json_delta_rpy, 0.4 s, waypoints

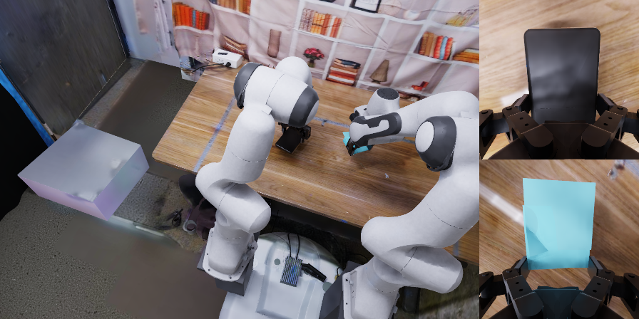R 495 -115 103, 2 -1 -100, 60 -80 2, 73. L 508 162 61, 2 -3 -100, -30 -95 3, 82. Camera -440 69 1249, 53 19 -83, 34 -94 0

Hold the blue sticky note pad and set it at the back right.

{"right": {"position": {"x": 45.0, "y": -94.6, "z": 24.1}, "rotation": {"roll": 0.5, "pitch": 1.1, "yaw": 20.5}, "grip": 0.83}, "left": {"position": {"x": 55.8, "y": -114.8, "z": -8.8}, "rotation": {"roll": 2.3, "pitch": 1.5, "yaw": 14.0}, "grip": 0.76}}
